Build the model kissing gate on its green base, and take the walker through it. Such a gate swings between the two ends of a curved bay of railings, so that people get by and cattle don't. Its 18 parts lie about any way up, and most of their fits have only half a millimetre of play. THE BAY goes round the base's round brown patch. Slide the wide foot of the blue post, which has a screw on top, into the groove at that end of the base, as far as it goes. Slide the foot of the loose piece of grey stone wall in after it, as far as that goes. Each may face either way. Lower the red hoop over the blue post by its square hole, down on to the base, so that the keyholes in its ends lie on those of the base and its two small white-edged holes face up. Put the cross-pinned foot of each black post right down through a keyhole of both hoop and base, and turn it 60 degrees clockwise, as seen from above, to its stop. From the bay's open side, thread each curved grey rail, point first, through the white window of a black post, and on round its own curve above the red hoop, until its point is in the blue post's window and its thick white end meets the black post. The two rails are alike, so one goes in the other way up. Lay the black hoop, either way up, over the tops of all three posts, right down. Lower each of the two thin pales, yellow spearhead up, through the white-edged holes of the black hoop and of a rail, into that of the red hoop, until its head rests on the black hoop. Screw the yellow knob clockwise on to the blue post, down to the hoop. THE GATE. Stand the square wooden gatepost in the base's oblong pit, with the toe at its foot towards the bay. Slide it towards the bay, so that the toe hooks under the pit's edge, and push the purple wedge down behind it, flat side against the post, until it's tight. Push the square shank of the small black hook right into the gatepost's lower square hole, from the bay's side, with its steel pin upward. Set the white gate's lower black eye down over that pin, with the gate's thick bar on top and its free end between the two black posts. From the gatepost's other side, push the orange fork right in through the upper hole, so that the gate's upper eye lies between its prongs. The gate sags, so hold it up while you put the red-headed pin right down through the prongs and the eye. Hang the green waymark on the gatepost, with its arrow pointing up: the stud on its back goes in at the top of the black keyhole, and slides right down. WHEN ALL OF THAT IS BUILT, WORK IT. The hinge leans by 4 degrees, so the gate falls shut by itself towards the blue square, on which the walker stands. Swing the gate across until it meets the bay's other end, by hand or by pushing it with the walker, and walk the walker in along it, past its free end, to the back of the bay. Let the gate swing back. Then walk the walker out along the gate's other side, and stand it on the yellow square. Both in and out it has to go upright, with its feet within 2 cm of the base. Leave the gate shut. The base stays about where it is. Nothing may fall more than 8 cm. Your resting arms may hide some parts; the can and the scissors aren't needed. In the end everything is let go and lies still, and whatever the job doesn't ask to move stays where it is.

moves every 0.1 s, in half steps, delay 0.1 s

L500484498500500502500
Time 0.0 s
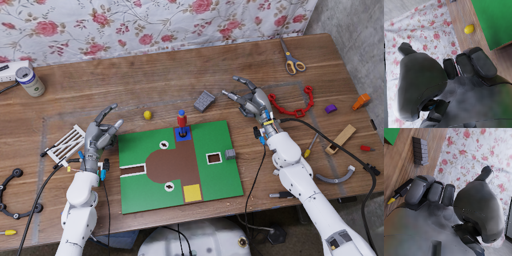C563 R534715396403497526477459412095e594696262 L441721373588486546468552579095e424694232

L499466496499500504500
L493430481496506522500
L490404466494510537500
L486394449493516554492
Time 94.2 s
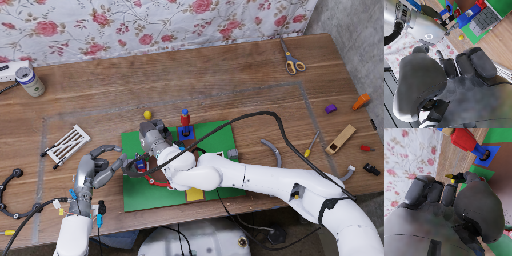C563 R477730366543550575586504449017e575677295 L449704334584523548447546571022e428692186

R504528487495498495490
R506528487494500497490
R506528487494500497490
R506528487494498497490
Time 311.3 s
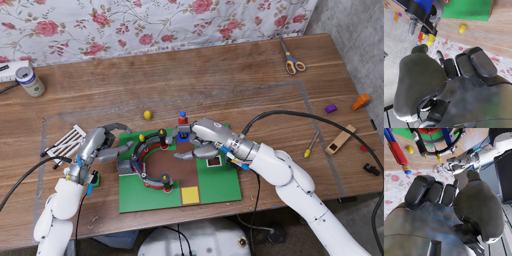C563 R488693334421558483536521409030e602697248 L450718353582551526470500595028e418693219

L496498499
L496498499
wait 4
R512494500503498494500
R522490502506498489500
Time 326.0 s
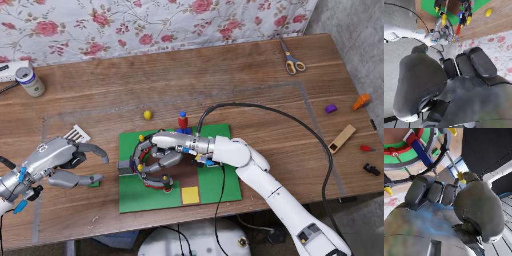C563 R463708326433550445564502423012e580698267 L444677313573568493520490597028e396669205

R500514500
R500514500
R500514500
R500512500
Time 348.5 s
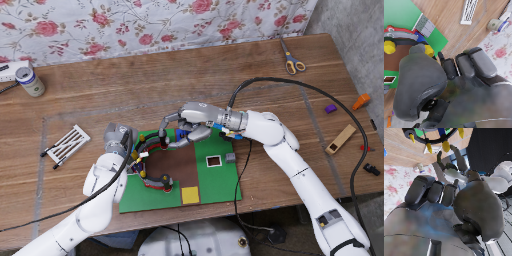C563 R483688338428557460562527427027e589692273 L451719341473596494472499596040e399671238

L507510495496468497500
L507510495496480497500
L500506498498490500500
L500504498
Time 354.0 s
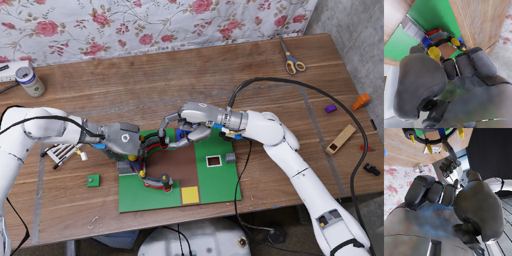C563 R483688338428557460562527427027e589692273 L451723340490596524595502532040e400647265

L508492501
L506494503
L504494503500486498500
L502496502500470500500
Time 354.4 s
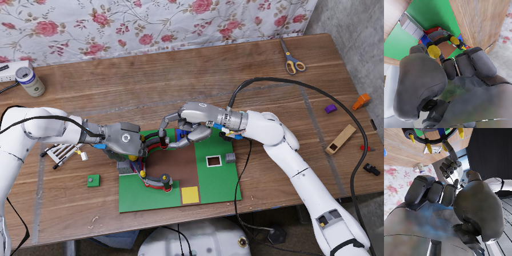C563 R483688338428557460562527427027e589692273 L452722340491597524594500534040e400647263

L492500499500450502500
L492502497500436502500
L493504495502430502500e455502395
L500506488500432502500e463496405
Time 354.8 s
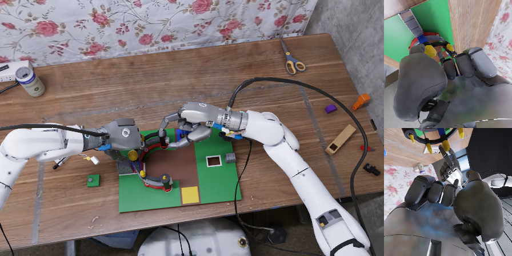C563 R483688338428557460562527427027e589692273 L452720342484597520578500562040e394651252

L509506483498434500500
L513506484500434500500
L511502486500432500500
L517500485500432498500
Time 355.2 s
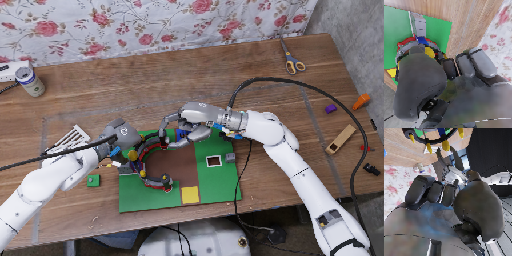C563 R483688338428557460562527427027e589692273 L449721342474596508530500595040e389652236

L516502489500432498500
L520502489499432496500e550594529
L518506487499438496500e560592539
L516508489499444496500
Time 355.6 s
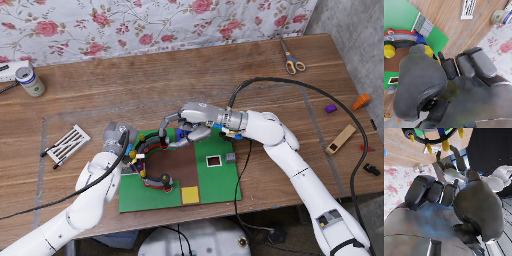C563 R483688338428557460562527427027e589692273 L450720341473596496479499598040e395665238

L512510490496462497500
L509512493496478497500
L500506498498490500500
L500504500
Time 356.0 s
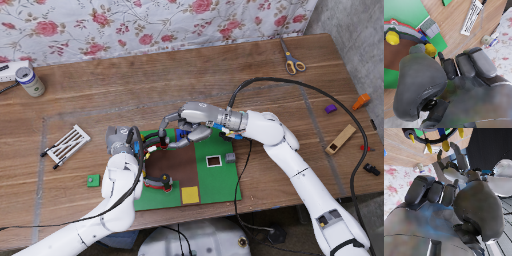C563 R483688338428557460562527427027e589692273 L452720340476596489456500590040e404674245

L498502500500498500460
L498502500500498500460
L500502500500500500477
L500502500500500500477
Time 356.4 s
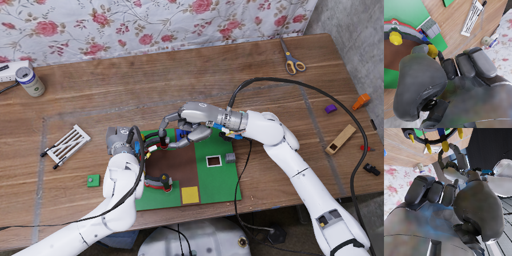C563 R483688338428557460562527427027e589692273 L452721340477596488455500589027e404674245

L498502500500500500477
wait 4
L498502500500508500490
L498502500500516500490
L498502500500532500490
L498504500500544500490
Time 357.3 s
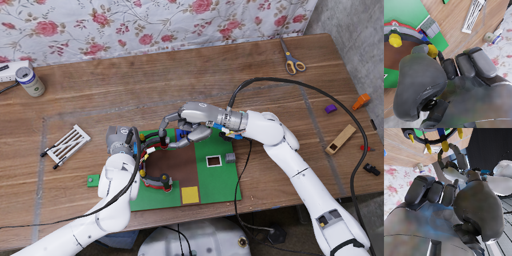C563 R483688338428557460562527427027e589692273 L452721340476597489460500592026e403673244

L498504498500550502490
L498504498500552502490
L496504497500552500490
L496504497498552500490
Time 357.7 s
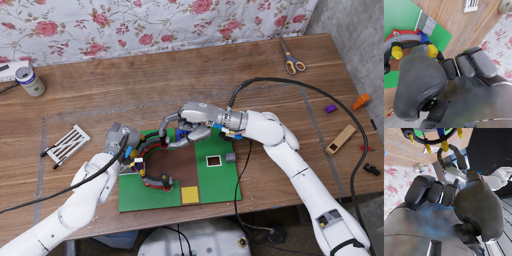C563 R483688338428557460562527427027e589692273 L452721341474597500500499600026e392660236

L494504497498552502490
L492504499498552502490
L492506499498550500490
L492506499498550500490
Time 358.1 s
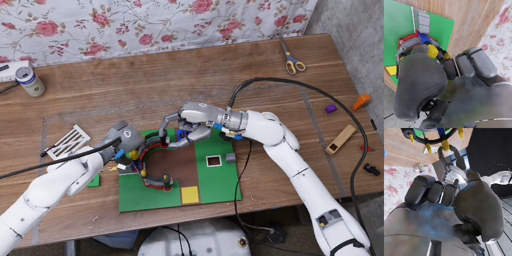C563 R483688338428557460562527427027e589692273 L452721341476597511538499593026e389652236

L492506499498552502490e515512543
L492506501498550502490e521516556
L492506501498550502490
L492506499498550502490
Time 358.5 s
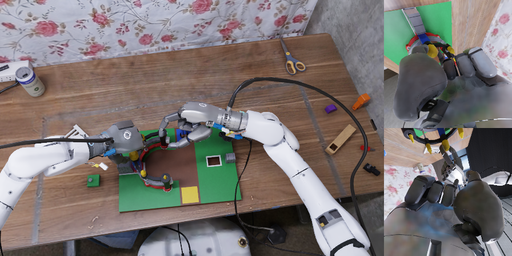C563 R483688338428557460562527427027e589692273 L452721341481596518566499575026e391653243

L492506499496548501490
L492504499496548501490
L490506498496538501490
L492504499498530502490
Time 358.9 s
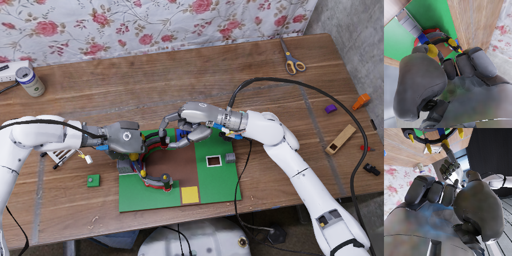C563 R483688338428557460562527427027e589692273 L453721341490596524591499542026e399651260

L494506497498520502490e509464532
L494506497497512504490e504466523
L492508497497506504490
L492506497
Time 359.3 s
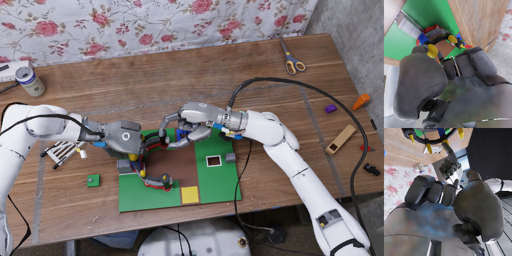C563 R483688338428557460562527427027e589692273 L453721341494597525596499529026e401646266

L492506497
L494506497
L494506497
L494506497
L494504497
L494504497
L494504497
L496504499
L496504499
L496504499
L496504499
L496504499
L496504499
L496504499
L496504499
L496504499
L496504499500500502520
L496504499500500502520
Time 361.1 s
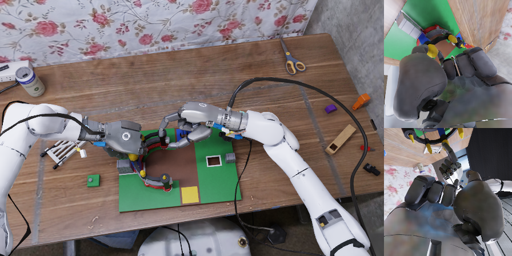C563 R483688338428557460562527427027e589692273 L453721341494597525596499528026e401645267

L496504499500500502517
L510492502
L510492502
L508492501
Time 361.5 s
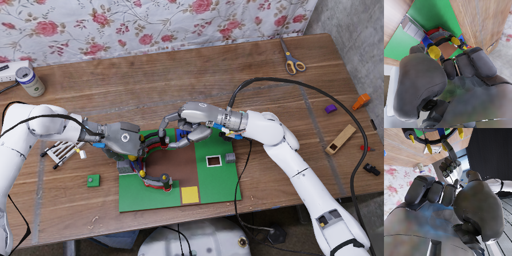C563 R483688338428557460562527427027e589692273 L451723340491597524596502529041e401646267

L506494503
L506494503502488498500
L504496503502474498500
L498498500502456500500
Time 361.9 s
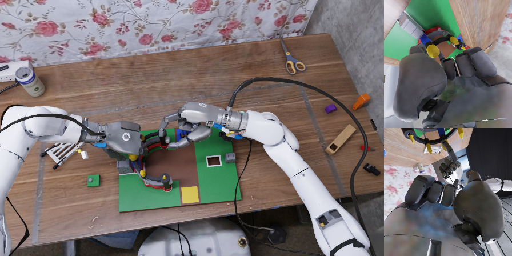C563 R483688338428557460562527427027e589692273 L452722341491597524594500535041e400647264

L498498498500444500500
L499500496500436502500e455506403
L499504492500436502500e461496406
L509506485500438500500
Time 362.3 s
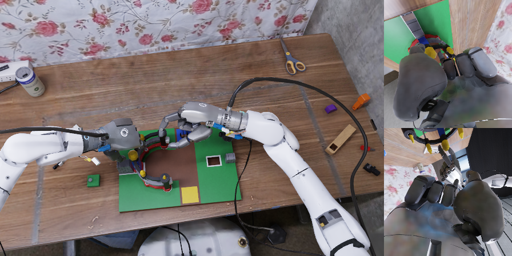C563 R483688338428557460562527427027e589692273 L450721342481597518570500572041e392650248

L513506482500440500500
L514500486500440500500
L516498489500438500500
L518498489500438498500
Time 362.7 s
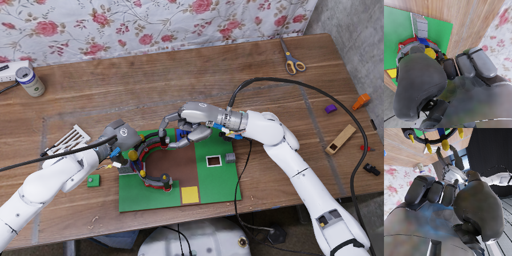C563 R483688338428557460562527427027e589692273 L449722342474596507529501596041e389651236

L520498489501438496500e528570505
L520500491501438496500e543588523
L517500493501436496500
L517502493499446496500
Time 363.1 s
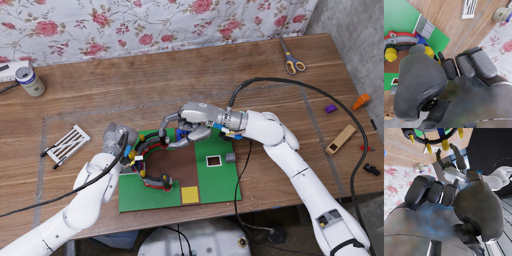C563 R483688338428557460562527427027e589692273 L449721341472596496481499598041e395663238

L520510489497456495500
L507508497498468498500
L509506497498478498500
L502504500500488500500
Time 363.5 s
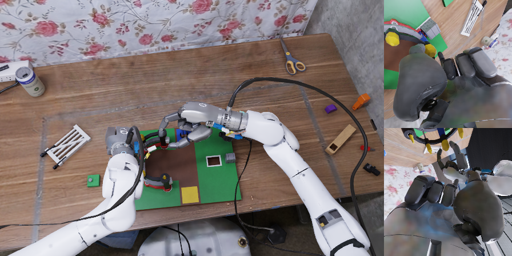C563 R483688338428557460562527427027e589692273 L451721340477596488453500588041e404674246

L506502501
L502502500500500500460
L502500500500500500460
L502498500500500500481
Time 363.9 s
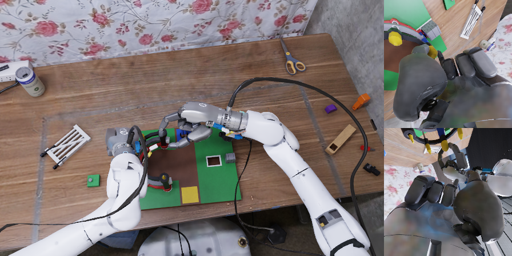C563 R483688338428557460562527427027e589692273 L451722340477596487450500587023e406675248

L502498502500500500481
L502498502500500500481
hold
hold
